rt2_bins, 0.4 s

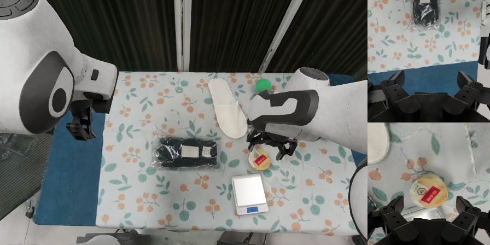R 358 -239 63, -33 9 -94, -26 -97 0, 85. L 332 243 319, 1 -1 -100, -100 3 -1, 85. Camera 96 25 864, 40 2 -92, 7 -100 2

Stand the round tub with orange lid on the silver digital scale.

0 128 128 128 128 128 128 0 128 128 128 128 128 128 0
